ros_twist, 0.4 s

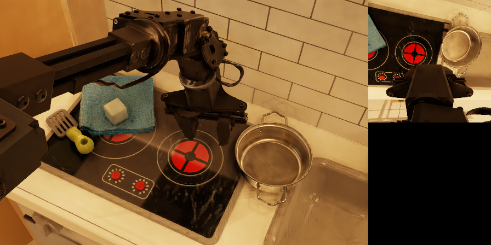R 315 -55 86, 5 -16 -99, 20 -97 17, 34. Camera 3 -187 553, 53 28 -80, 47 -88 0

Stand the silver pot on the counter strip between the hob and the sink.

finished: true
